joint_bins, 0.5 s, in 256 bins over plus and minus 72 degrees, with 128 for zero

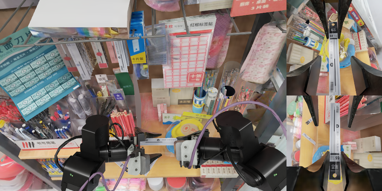R joints 39 69 110 -70 -31 -57, 168 -11 454, 26 87 -42, 80 5 60, 20. L joints -14 59 98 -66 61 64, 156 52 460, 21 -95 -23, -79 -2 -62, 56. Camera -128 10 1065, 61 13 -78, 8 -99 -10

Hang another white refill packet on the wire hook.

128 128 128 128 128 128 31 124 125 114 145 124 123 167
